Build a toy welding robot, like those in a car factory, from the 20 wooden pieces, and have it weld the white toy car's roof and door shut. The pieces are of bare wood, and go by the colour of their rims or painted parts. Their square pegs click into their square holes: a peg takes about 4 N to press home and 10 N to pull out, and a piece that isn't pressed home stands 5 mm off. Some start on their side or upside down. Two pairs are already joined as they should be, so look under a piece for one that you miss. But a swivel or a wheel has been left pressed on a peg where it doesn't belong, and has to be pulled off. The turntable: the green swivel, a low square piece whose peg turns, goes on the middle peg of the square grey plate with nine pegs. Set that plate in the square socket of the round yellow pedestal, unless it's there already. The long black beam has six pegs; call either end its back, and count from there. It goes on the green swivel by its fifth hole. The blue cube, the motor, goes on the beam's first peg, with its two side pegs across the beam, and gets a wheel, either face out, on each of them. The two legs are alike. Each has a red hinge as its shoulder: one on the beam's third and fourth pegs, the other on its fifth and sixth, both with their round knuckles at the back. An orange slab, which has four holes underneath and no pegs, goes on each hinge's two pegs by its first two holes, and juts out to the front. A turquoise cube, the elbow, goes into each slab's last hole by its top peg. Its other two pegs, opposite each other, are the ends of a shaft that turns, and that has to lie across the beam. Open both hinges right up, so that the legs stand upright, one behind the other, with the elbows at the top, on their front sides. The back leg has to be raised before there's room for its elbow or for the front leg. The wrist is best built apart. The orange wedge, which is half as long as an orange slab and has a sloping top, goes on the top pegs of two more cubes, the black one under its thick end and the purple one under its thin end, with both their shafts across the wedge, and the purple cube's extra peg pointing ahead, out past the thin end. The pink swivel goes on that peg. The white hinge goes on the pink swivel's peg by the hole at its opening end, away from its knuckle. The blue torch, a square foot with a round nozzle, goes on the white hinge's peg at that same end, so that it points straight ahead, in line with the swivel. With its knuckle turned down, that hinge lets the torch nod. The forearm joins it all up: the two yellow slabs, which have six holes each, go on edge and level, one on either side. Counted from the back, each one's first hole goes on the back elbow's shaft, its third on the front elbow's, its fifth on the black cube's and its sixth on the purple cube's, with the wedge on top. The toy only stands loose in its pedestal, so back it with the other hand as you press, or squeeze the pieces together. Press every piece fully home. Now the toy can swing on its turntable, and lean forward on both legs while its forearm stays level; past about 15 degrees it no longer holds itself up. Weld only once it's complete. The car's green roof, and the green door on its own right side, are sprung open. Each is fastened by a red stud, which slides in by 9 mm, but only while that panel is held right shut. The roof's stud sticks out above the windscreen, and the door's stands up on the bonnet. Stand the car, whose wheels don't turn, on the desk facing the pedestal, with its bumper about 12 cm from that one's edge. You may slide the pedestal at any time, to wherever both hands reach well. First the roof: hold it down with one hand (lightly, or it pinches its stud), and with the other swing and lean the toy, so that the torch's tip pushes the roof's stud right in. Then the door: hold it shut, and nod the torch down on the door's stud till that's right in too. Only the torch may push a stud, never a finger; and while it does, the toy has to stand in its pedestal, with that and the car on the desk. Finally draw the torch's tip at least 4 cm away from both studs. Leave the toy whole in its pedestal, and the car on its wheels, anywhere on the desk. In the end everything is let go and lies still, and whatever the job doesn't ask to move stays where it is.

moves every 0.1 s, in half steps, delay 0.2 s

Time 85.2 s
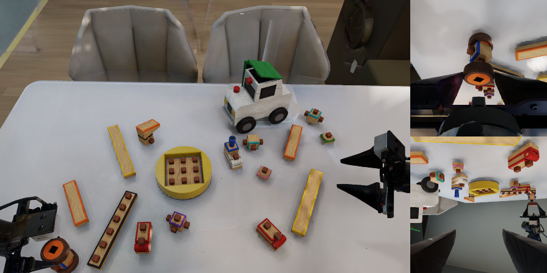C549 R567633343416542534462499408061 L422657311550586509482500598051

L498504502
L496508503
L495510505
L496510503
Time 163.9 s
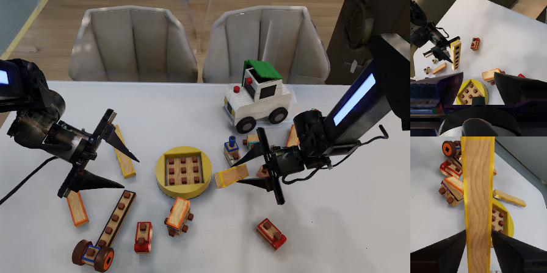C549 R513648352410543504478447582031 L466619335581558489453553430051

R434462507494514544490 L549484523488468470500
R445462505495512540490 L545486522490470470500
R467468502496508528490 L532488516493480479500
R473474502498504514490 L528492516494484485500
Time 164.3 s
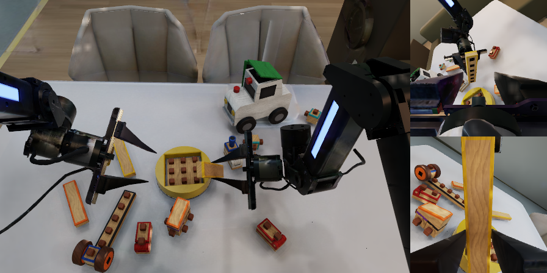C549 R501645353403523511497448585031 L474617337589545501474553419051

R475482505499502506490 L529494512494486487500
R474486501 L529494512496490487500
R484490498501500504490 L519494511497494492500
R494494499 L515496506499496494500
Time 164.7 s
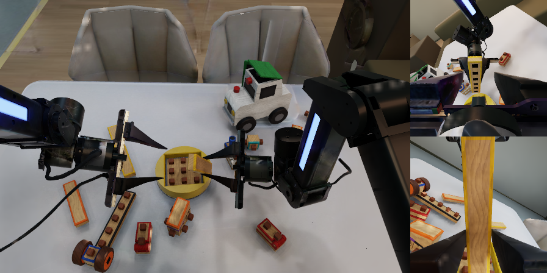C549 R495642353402512514506450587031 L481617339593536511491551414051

R498494500 L516498504
R498496500 L518500504
R498496498 L518500504
R498496498 L518502502
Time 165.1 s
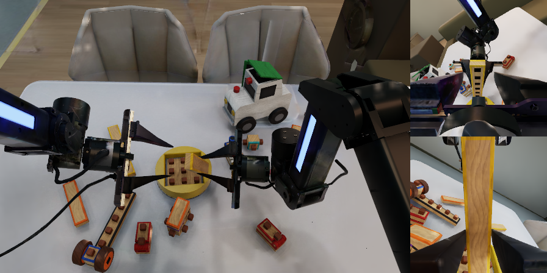C549 R494641353402511514507451587031 L483617340593534513494550414051

R498498498 L514504502
L506504501
L502504500
hold
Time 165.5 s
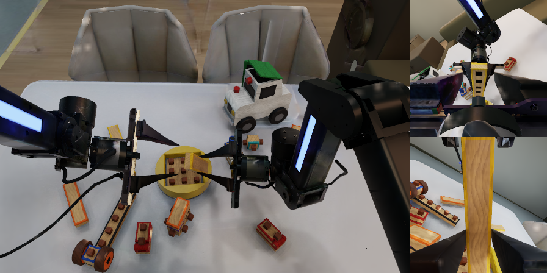C549 R494641353402511514507450586031 L486617341594532513494551414051

hold
hold
hold
hold
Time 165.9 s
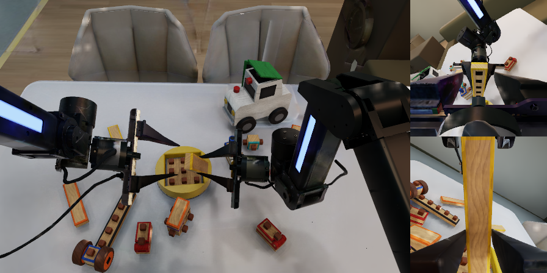C549 R493641353402511514507450586031 L486617341594532513494550414051

hold
L510504501
L520506503504500501500
L516504502
L514504504
L514506504
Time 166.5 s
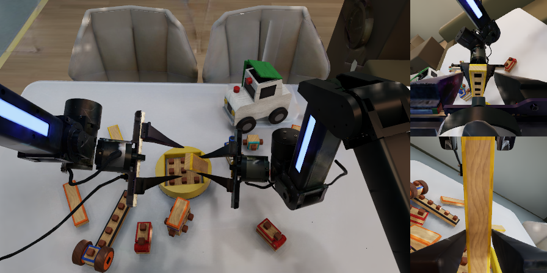C549 R493641353402511514507450586031 L488618341594532513494551414051

L516506504
L514504504
L510502503
L512504504
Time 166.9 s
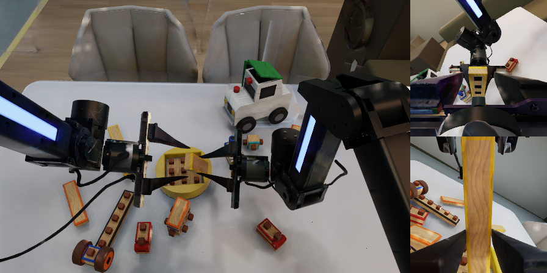C549 R493641353402511514507450586031 L491619341594532513494552415051

L512506504
L508504503
L502500502502500502460
L500500502500500502460
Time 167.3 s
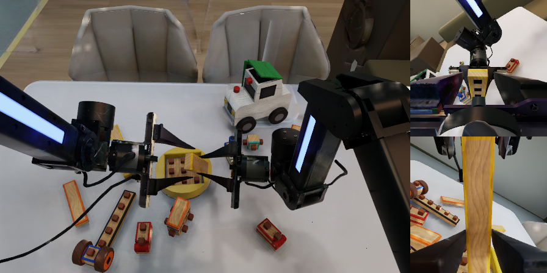C549 R493641353402511514507450586031 L493620341594533513494552415051

L500498502500500500462
L500498502502500500469
L500498502502500500469
L500498502502500500469
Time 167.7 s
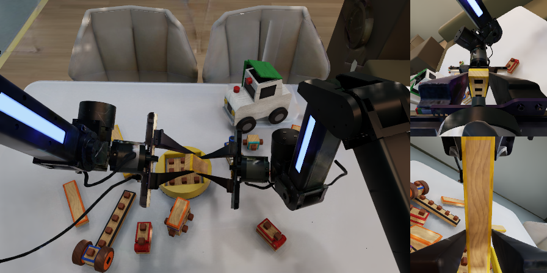C549 R493641353402511514507450586031 L493620342593533513494551414031

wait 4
R500498502500500500521 L500500500
R500500500500500500521
R500500500500500500517
hold
hold
